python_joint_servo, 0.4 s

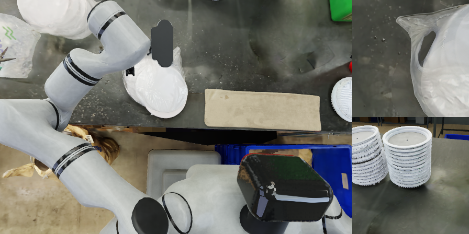R joints 12 75 -41 -86 -99 -94 147, 422 -416 223, 75 32 -59, 38 -93 -2, 62. L joints -50 -65 100 97 109 106 -137, 385 288 125, 24 6 -97, -97 -6 -25, 23. Camera 140 203 723, 13 -10 -99, 3 -99 10
right.servo_j([0.205, 1.313, -0.718, -1.497, -1.734, -1.640, 2.572])
right.gripper.move(0.062)
left.servo_j([-0.865, -1.141, 1.737, 1.688, 1.896, 1.858, -2.397])
left.gripper.move(0.023)

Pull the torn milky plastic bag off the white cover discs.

left.servo_j([-0.973, -1.258, 1.835, 1.482, 2.001, 1.765, -2.337])
left.gripper.move(0.021)
